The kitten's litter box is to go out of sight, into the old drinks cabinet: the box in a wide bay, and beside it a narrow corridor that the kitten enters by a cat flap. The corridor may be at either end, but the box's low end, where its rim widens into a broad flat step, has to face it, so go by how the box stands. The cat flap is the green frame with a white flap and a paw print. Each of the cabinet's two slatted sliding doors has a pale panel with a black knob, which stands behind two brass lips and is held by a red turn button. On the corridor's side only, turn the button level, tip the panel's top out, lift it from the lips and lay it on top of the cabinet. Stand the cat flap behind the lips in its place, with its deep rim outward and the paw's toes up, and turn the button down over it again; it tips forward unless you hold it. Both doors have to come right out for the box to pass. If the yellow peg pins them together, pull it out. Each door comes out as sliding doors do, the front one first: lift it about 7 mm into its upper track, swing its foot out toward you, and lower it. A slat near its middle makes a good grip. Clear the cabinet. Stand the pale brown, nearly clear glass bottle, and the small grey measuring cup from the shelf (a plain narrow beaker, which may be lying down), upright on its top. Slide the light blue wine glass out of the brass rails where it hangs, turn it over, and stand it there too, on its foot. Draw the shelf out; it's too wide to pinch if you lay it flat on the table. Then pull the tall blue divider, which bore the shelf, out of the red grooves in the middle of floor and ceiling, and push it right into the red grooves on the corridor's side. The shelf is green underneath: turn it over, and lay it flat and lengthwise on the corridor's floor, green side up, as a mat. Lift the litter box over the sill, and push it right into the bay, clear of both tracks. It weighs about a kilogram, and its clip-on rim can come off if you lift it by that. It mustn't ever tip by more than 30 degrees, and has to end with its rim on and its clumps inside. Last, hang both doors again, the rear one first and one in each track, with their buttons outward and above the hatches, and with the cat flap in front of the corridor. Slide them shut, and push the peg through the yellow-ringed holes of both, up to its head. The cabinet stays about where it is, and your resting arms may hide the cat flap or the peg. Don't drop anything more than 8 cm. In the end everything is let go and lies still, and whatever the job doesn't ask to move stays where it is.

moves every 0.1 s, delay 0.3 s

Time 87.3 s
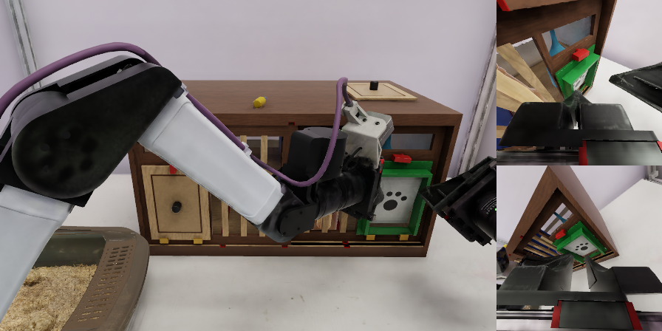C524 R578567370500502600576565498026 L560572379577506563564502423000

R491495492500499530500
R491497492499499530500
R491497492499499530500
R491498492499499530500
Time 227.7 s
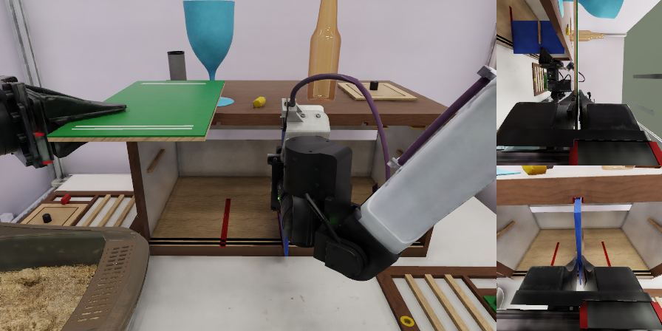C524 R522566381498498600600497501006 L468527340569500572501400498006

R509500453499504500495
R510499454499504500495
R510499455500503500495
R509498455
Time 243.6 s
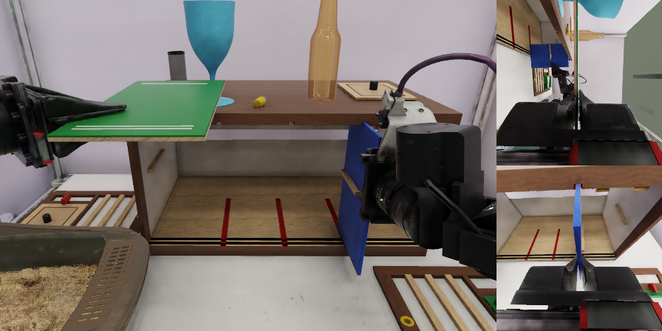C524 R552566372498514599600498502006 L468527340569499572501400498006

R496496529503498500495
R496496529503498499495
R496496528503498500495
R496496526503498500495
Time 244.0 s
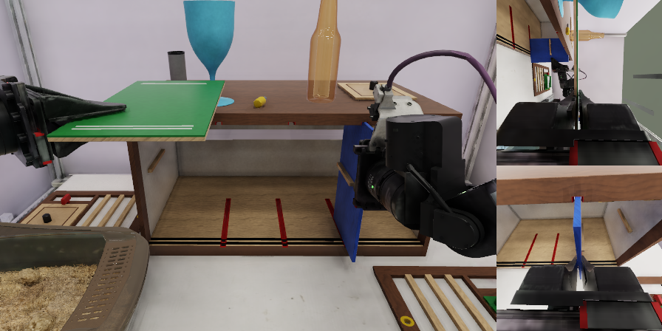C524 R552566381498514599600498502006 L468527340569499572501400498006

R496496520503498500495
R498496517503499500495
R498497515504499500495
R498497515504499500495
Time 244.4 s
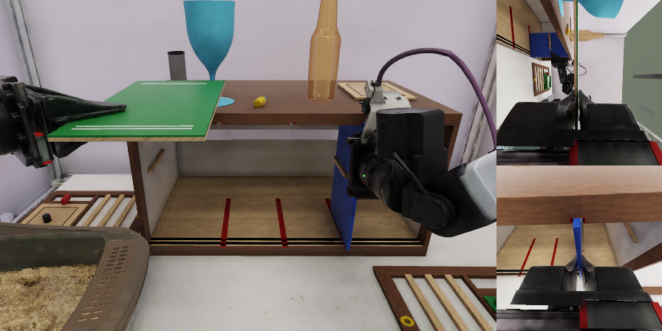C524 R552566389498514599600498502006 L468527340569499572501400498006

R498497512504499499495
R499497510503499499495
R499498510
R500499511
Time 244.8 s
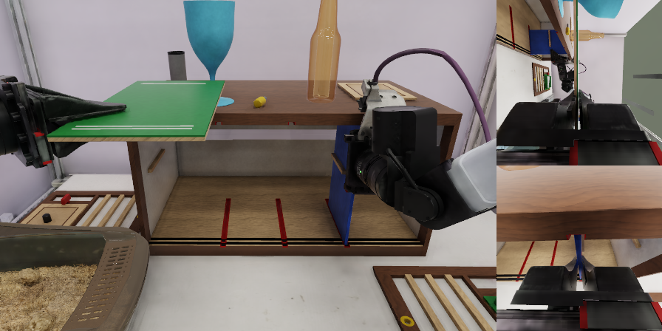C524 R552566393498514599600498502006 L468527340569499572501400498006

R500499512
R500499509
R500499507
R500499504
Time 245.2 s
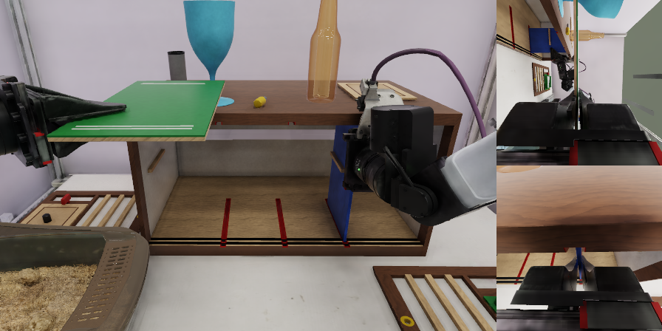C524 R552566395498513599600498502006 L468527340569499572501400498006

R500499504
R500499503
R500499503
R500499503
R500499502
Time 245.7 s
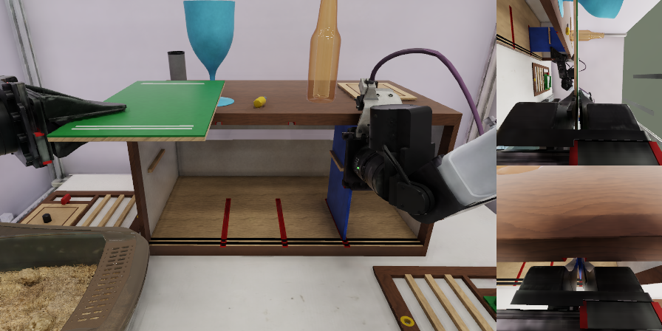C524 R552566396498513599600498503006 L468527340569499572501400498006

hold
hold
hold
hold
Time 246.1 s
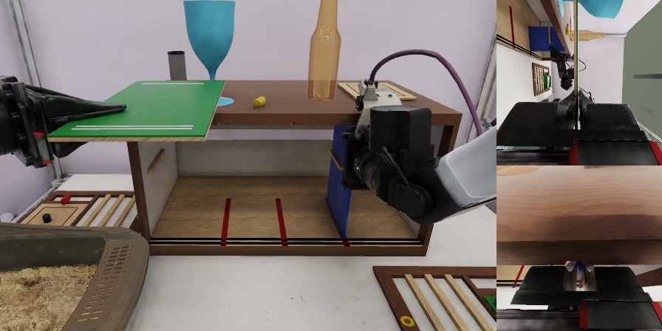C524 R552566397497512599600498503006 L468527340569499572501400498006

R500500500500501500517
R500500499500501500517
R500500499500501500516
hold
hold
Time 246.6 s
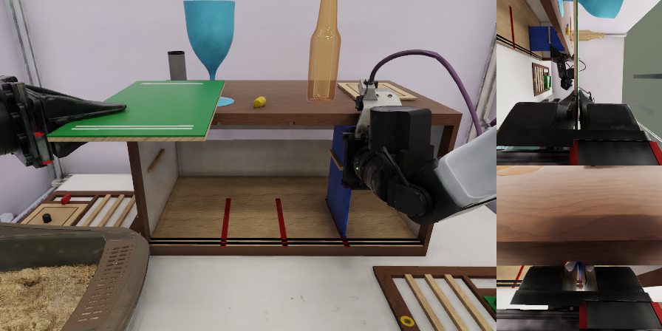C524 R552566397497511599600498503013 L468527340569499572501400498006

hold
R501502499
R503498493503502500500
R504495487507502501500
R503498478508502501500
R501500470508501501500
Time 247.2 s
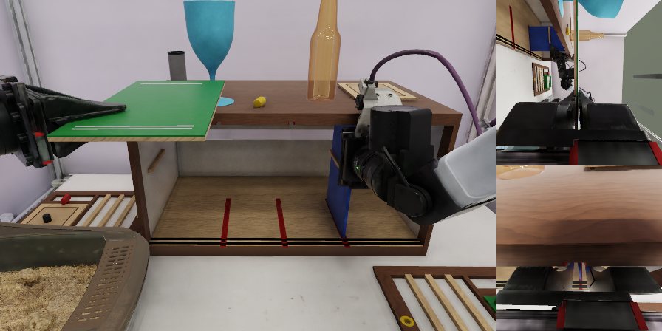C524 R552566398498511599600498503022 L468527340569499572501400498006

R499498470508500501500
R499495473508499502500
R500496483506499501478
R499499491503499501478
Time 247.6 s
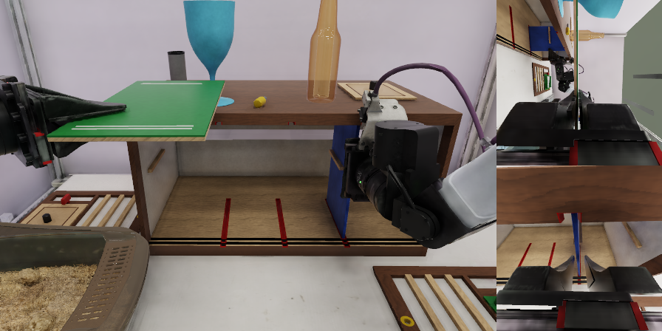C524 R552569392499508600600497501022 L468527340569499572501400498006

R498498500502499501487
R498499504
R498500508
R497500512
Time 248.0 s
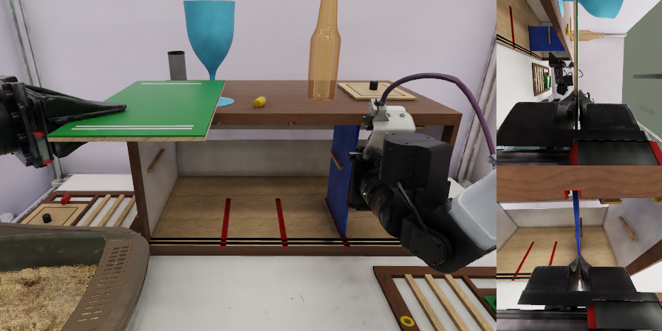C524 R552568388499503600600498502000 L468527340569499572501400498006

R497498514502499500500 L503504504500492500495
R498498514 L507507508500485499495
R499499510 L519512502501485499495
R498498506 L525519498500487500495
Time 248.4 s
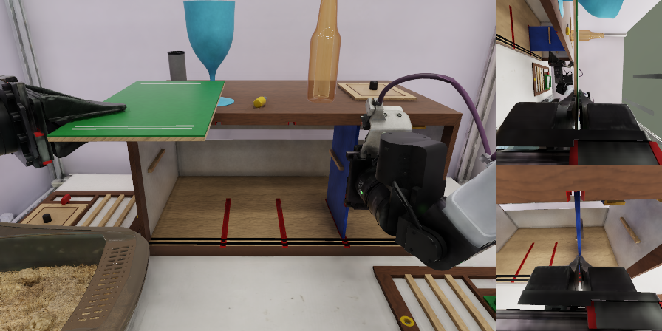C524 R552568390499503600600498501000 L468527340569499572501400498006

R498498504 L522522500499486501495
R498498504 L519527504499487504495
R498497504 L517531505501489506495
R498498504 L517532504502491507495
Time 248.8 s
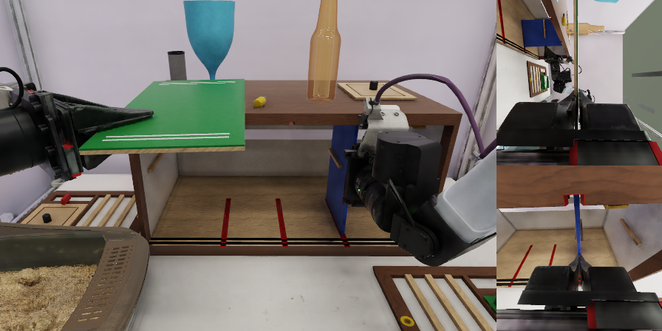C524 R552569392500502600600498500000 L478528334568496573499400496006

R498497504 L513523505503493505495
R500499498499499500500 L514524503504495506495
R501501492498499500500 L514525502504496506495
R503503486497500499500 L517531500504498507495
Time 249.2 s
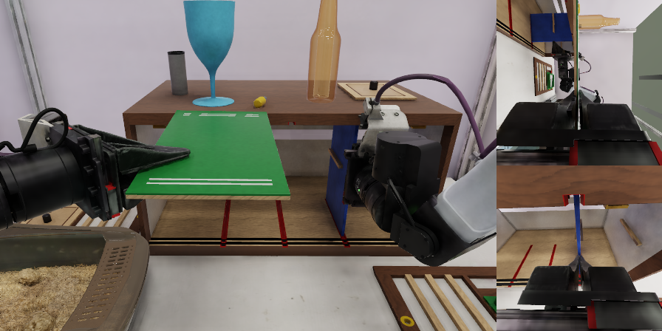C524 R552569392500502600600498500000 L486538331567502574505400499006

R502503485496500499500 L514525499503499506495
R505503478496500499500 L514526501503498506495
R504504472495500499500 L514526501504497505495
R503506465494499499500 L517531500503498506495
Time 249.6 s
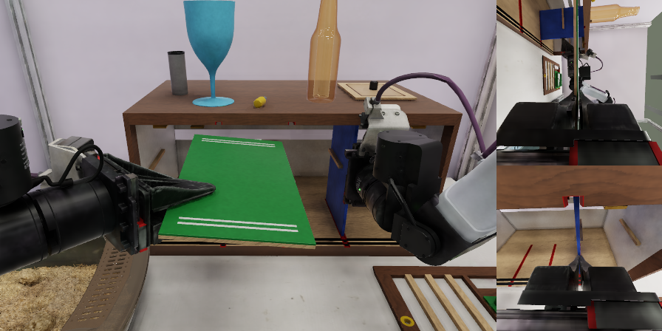C524 R553568391500502600600497500000 L493548330567508574513401499006

R502506471495499499500 L513523499503498504495
R501510476494499499500 L514523502503497506495
R501516480493499498500 L517521503503496506495
R500521479491498497500 L523522502504497506495
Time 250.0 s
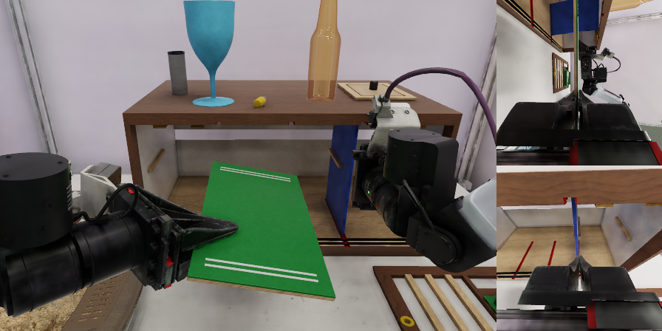C524 R554566385500504600600497500000 L498559329567515573522402500006

R500519480492498498500 L519519502503497505495
R505515480490497498500 L523513504503497506495
R511514480487497498500 L529502505504497505495
R516515478483496497500 L539500506503497506495
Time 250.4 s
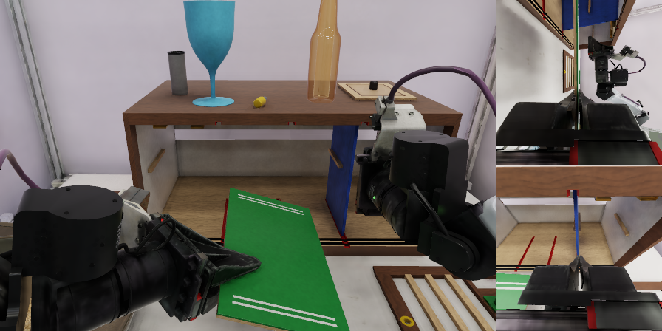C524 R553567381499507600600495502000 L505571328565524572533406502006

R513517481484496498500 L534498506503497505495
R519512482484497498500 L533497506503497506495
R522503482484497500500 L532498506502497507495
R528490480485497501500 L539501506502497509495
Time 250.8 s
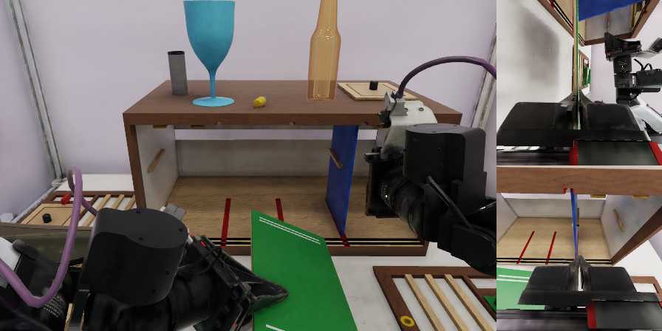C524 R556566376497513599600494503000 L514578327562532571543410502006

R522486483488497503500 L531505504501498509495
R520488483488497502500 L529508504501498511495
R519495482485496501500 L528509504501498512495
R524494481484497501500 L536507505501497512495
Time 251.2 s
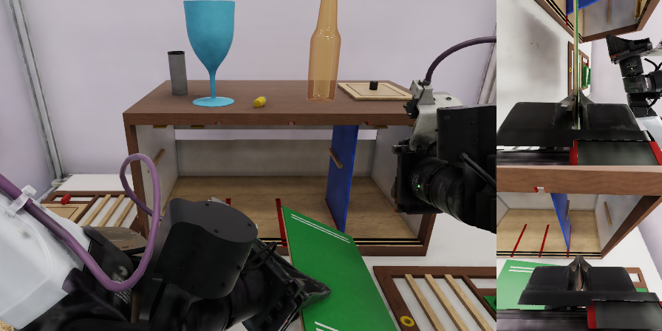C524 R565563373499522597600494503000 L526577327562533571547411501006

R520493484487497502500 L529505503501498510495
R513492486491496502500 L528505503501498510495
R508497489492496501500 L528505504501498510495
R509497491493497500500 L535504506502498510495
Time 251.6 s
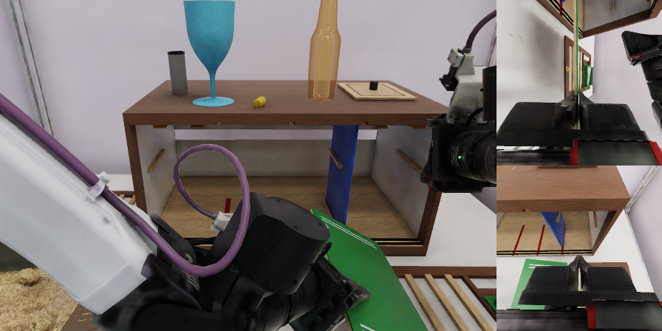C524 R574555370500530596600496501000 L538578328560538571552415501006

R508494493495498500500 L529503504502498509495
R503495495497497500500 L522505508502498508495
R498499495498497500500 L515506512502498507495
R496502495498497500500 L514506516502498506495
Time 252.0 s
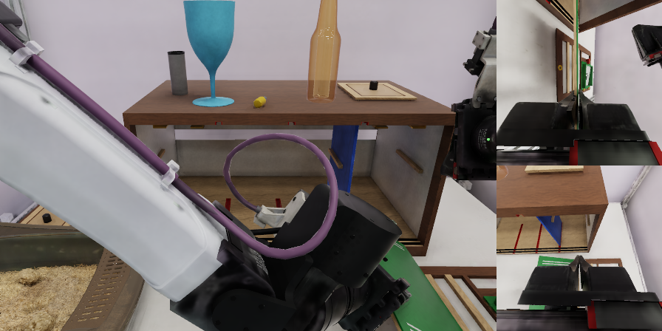C524 R579552368500535594600498500000 L550578328559540570556417501006

R497501496498497501500 L513505515502498505495
R497501496 L507503514502498505495
R497500497 L504502515502498504495
R497499498 L502502516502498504495
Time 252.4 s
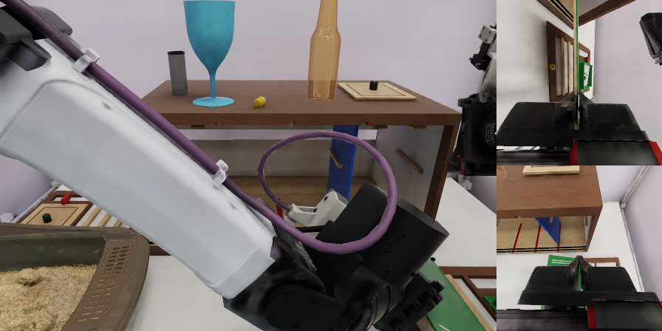C524 R580552367501536593600497500000 L558579328558541570558418500006

R498498499 L502502516501498503495
L503502516501498503495
L503502515501498503495
L504501514501499503495
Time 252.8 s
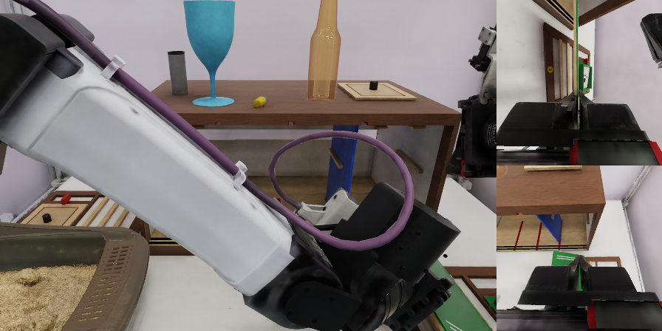C524 R580552367498537593600498503000 L560580331558541570558419500006

L502501512501499503495
L500501510501500503495
L499501508501500503495
L499501507
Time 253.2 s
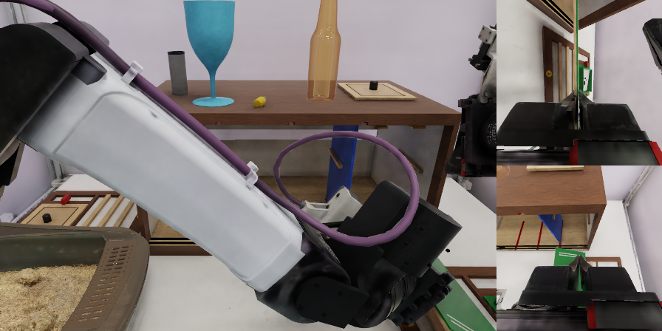C524 R579552366498537593600499503000 L562581333557541571558419500006

L499501506
L499500506
L499500506
L499500504
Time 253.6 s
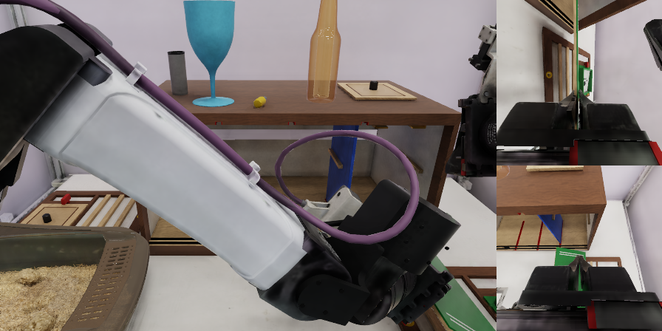C524 R579552366498537593600499503000 L562581334557541571559419500006

L499501501
L499502499
L499502499
hold
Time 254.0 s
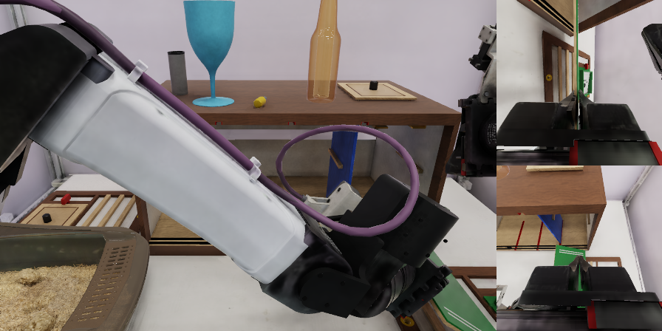C524 R579552366498537593600499503000 L562580336556541572560420500006

hold
hold
hold
L502499509
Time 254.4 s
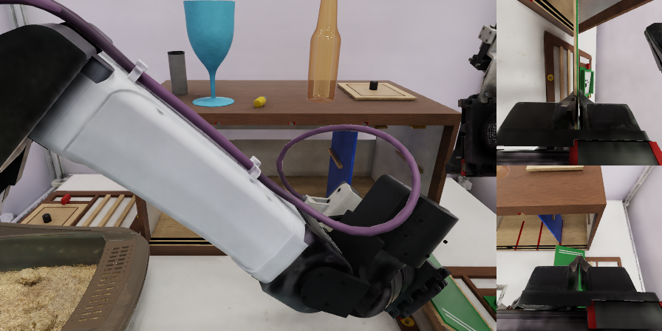C524 R579552366498537593600499503000 L562581336556542572561421500006

L504499519500502500495
L505497531
L504496541
L504496544501501498495
L504496543501502497495
L504500541500503496495
L505499542501504495495
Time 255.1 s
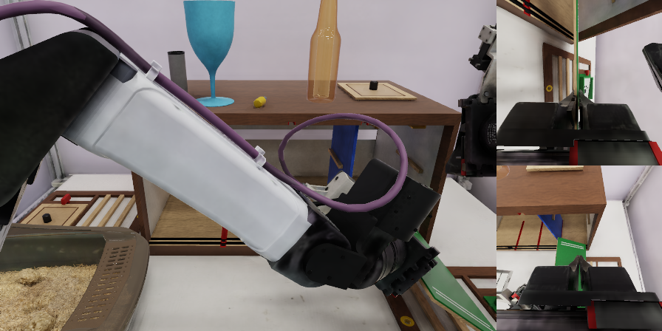C524 R579552366498537593600499503000 L563580346555542572561420500006

L506495532501504494495
L507491533502503492495
L507489534503503491495
L509487529503503491495
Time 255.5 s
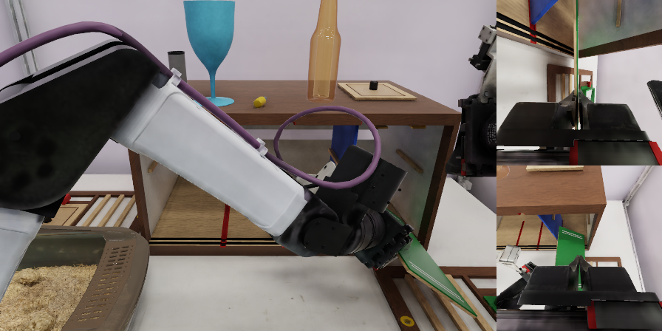C524 R579552366498537593600499503000 L562584360555544571561421502006

L507486530504501488495
L506485529504501486495
L508487523504501481495
L508489518503501476495
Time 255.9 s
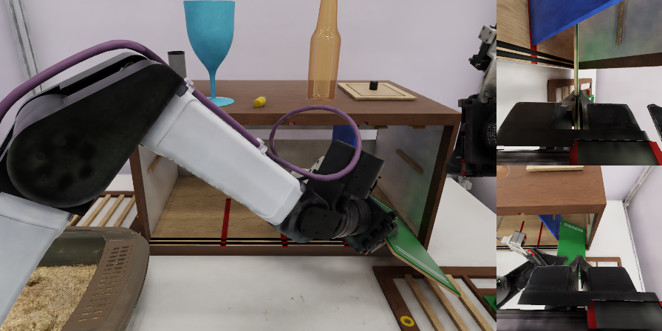C524 R579552366498537593600499503000 L562585370556542571558419502006

L505495513502501475495
L501502508501501474495
L498509504500501478495
L496512502499501481495
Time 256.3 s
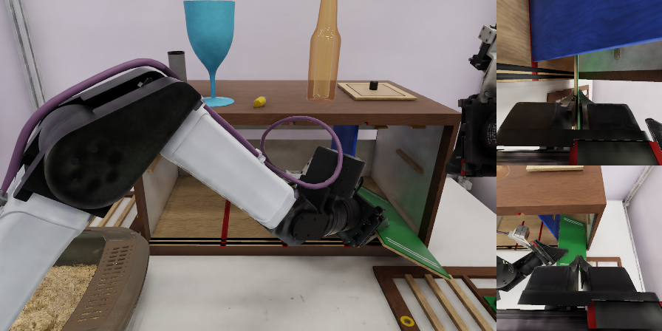C524 R579552366498537593600499503000 L562586378559535573550413501006

L497507501499501483495
L497500500500501485495
L497501499499501488495
L496502498499501490495
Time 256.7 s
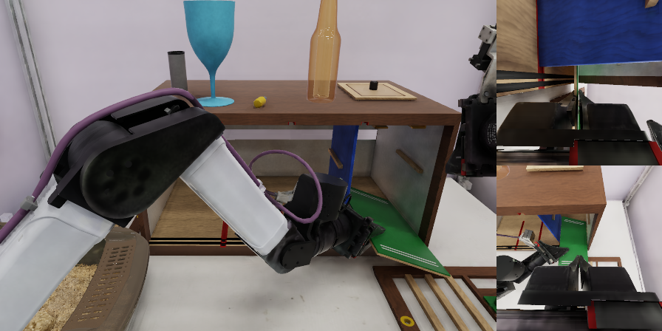C524 R579552366498537593600499503000 L562592381564526573536407502006

L496503497499501492495
L496505497499501493495
L496507497499501493495
L496507497498501494495
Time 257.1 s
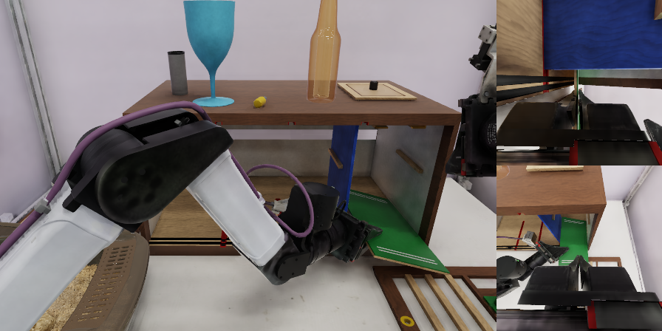C524 R579552366498537593600499503000 L562594382565521573529404502006

L496506496498502495495
L496505495498502496495
L496505495498502497495
L497505495498501497495
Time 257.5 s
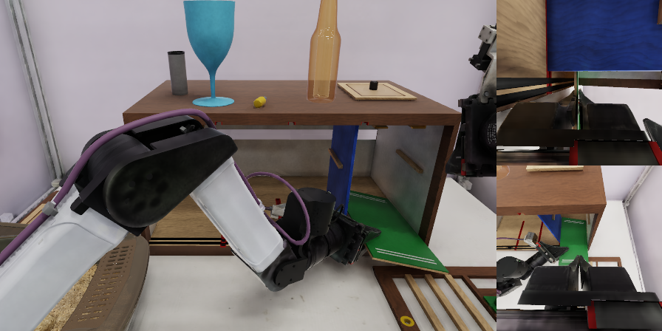C524 R579552366498537593600499503000 L561595382565519573526403502006

L497505495498501497495
L497504495498501498495
L498504496
L499503498
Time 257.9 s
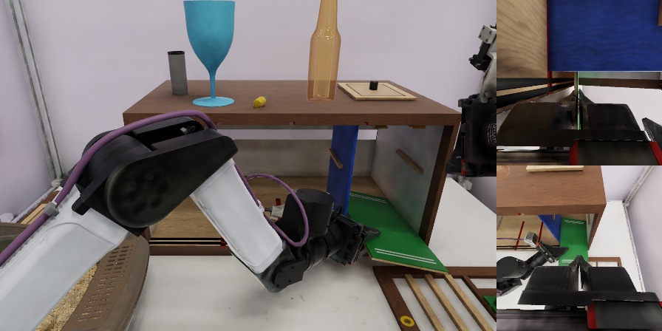C524 R579552366498537593600499503000 L561595382566518573524403502006

L499503499
L500503499
L500503499
L500503499
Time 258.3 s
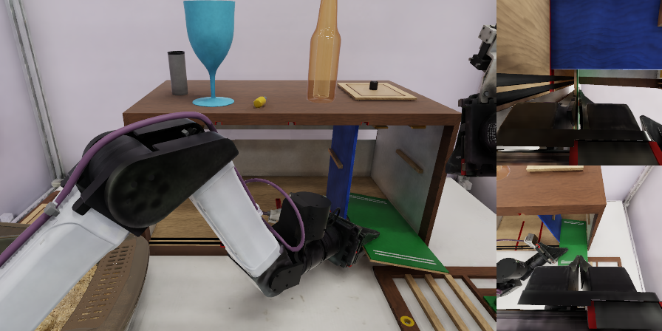C524 R579552366498537593600499503000 L561595382567517572522402503006

L500503499
L500503499
L500503499
L500503499
L500503499
L500503499
L500503499500500501540
L500502499500500501540
L500502499500500501533
hold
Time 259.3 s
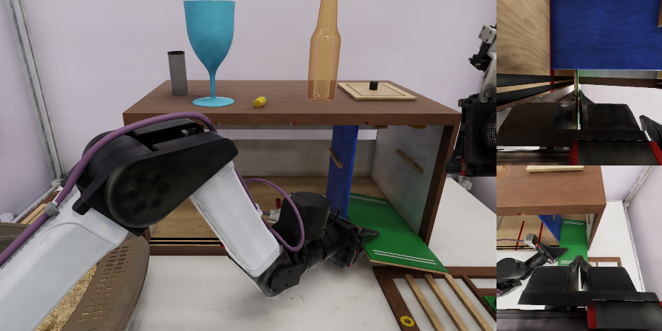C524 R579552366498537593600499503000 L560595382567517572522402503009

hold
hold
hold
L490494498501500498500
